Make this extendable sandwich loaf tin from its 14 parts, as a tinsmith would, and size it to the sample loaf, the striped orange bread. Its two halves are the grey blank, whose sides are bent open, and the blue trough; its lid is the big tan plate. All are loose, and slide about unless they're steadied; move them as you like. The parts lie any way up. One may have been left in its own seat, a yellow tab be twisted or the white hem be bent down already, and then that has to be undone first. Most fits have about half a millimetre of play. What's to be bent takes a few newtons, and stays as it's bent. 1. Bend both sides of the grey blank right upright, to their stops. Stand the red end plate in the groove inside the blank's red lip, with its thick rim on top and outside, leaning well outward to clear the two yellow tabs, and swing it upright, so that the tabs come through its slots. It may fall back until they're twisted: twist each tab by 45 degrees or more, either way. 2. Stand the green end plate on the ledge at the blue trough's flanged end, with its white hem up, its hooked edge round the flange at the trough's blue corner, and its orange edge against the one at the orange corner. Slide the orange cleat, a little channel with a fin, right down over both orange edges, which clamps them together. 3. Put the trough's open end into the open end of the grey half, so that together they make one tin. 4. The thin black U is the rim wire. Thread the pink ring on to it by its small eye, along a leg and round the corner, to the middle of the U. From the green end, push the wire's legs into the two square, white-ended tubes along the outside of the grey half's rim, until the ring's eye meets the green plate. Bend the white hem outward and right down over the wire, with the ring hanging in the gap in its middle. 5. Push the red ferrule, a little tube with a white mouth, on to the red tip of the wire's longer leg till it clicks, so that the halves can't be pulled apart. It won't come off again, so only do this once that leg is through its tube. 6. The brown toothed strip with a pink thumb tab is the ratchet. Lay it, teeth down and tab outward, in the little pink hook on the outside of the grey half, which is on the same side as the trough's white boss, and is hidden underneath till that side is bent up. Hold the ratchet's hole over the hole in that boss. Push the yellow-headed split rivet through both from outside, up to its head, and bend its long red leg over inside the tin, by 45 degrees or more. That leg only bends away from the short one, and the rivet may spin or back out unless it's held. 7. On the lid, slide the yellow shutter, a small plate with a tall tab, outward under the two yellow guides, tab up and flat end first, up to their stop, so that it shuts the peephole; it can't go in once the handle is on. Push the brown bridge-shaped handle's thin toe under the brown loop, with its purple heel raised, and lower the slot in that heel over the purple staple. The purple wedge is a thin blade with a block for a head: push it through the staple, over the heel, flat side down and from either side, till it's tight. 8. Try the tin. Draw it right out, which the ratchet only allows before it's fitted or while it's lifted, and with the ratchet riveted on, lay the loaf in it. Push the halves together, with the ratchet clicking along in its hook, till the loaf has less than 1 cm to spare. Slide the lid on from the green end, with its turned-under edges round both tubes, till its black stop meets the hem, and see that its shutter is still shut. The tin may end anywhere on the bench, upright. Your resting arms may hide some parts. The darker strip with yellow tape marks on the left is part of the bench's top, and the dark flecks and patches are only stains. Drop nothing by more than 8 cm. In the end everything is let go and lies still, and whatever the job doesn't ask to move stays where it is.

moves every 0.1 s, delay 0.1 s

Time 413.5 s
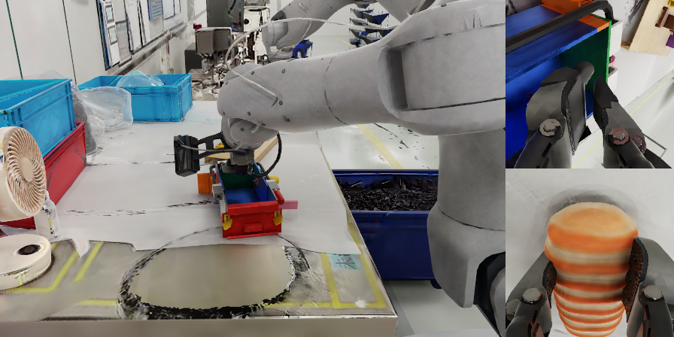C522 R521594609502600502595497530050e576493570 L491582457486569571486428568000e549516351

R498475498 L507490464491501505500
R498483498 L506493476494501503500
R496488491500495500490 L507492477494501503500
R495490483500492500490 L508492470492501503500
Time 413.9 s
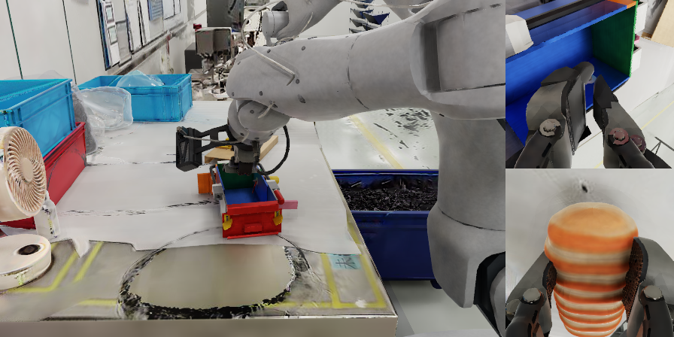C522 R520588608501600503594498533050e578489569 L494579445484575564491434575000e554511344

R493488479500490501490 L508490464491501504500e519493481
R495491486500493501490 L505493477494501503500e513499487
R494492484500493501490 L506492478494500503500
R492492478500490502490 L509492471492501503500
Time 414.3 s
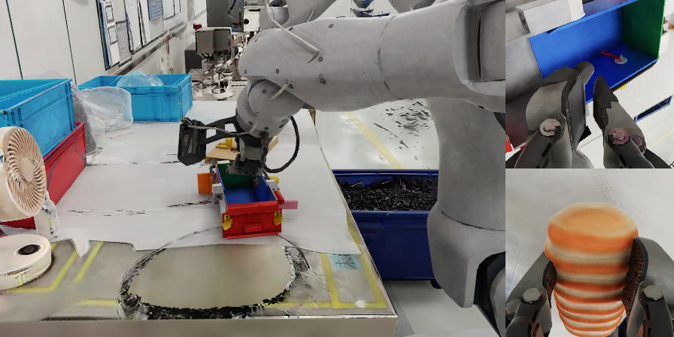C522 R517584601500600502590499543050e578485566 L496576434481581556495442582000e560508338

R490491472500488502490 L508489465491501504500
R493493481500491501490 L505493477494500503500
R493493481500491501490 L506493477494501503500
R492492477500490502490e504494498 L509493470492501503500
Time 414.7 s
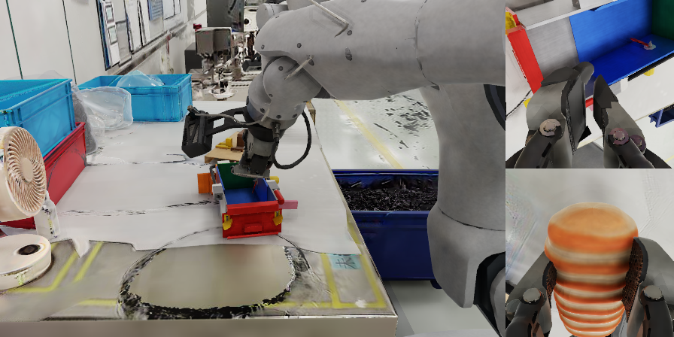C522 R514582593498600502583501555050e579482565 L499574423478585548499451587000e567505333

R490490471499488502490e504493497 L508490464491500504500e523499486
R492493480499492502490 L506493477494501503500e515502490
R493494481499491501490 L505492478495501503500
R492493477500489501490 L508492471492501503500
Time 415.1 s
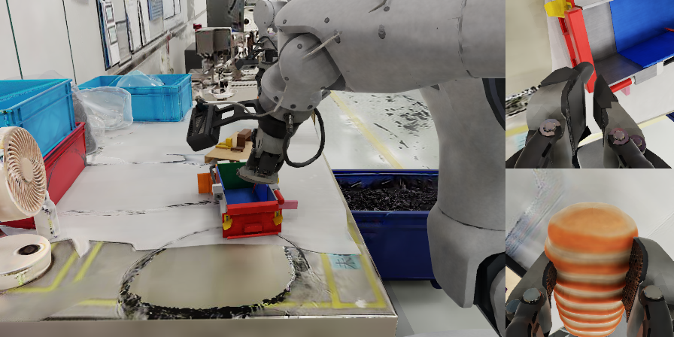C522 R511579584495600501575503566050e579480563 L501571411474588539503460592000e574504329

R490491471500487502490 L508489464491500504500
R494494480500491502490 L506493477494500503500
R494494481500492501490 L506493477494500503500
R493494477500490501490 L509492471492502503500
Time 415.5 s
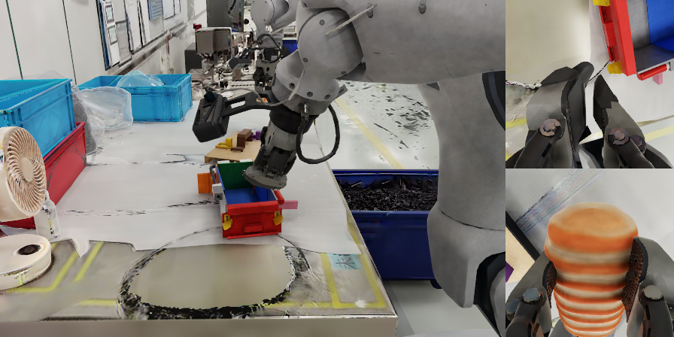C522 R508577576493600500565504576050e579477561 L504568400470591529505471596000e581504325

R491493472499487502490 L508490465491501504500
R495497481500491501490 L505493477494500503500
R496497482500492501490 L506493478494500502500
R495496477500490501490 L508492471492501503500
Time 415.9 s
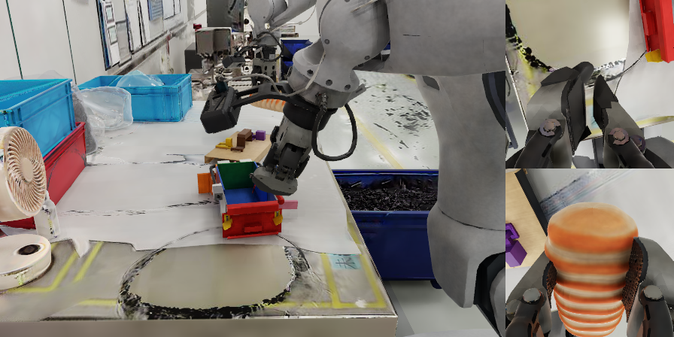C522 R505575567492600498554506584050e578476559 L506565388466592520507482598000e589505322

R493495473500488501490 L508490465492501504500e524513492
R495497481500492501490 L506493477495501503500e516511495
R496498481500492501490 L506493478495500503500
R495498477500489501490 L509492471492501503500
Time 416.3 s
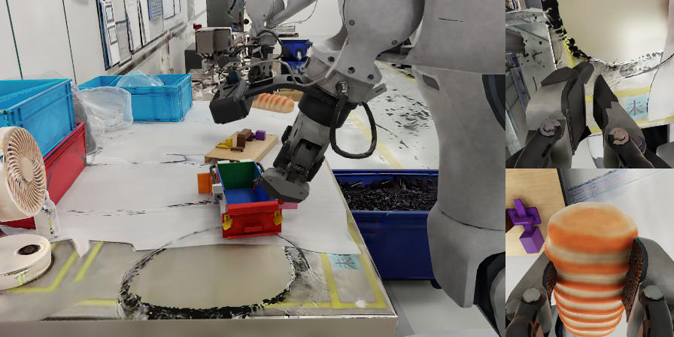C522 R503574559490599497542507590050e577475557 L509562377462592511509492599000e596508320

R493496472499487502490 L509490465491501504500
R496498482500492501490e498501499 L506493478494501503500
R496497478500490501490 L502497492
R494497468499486501490
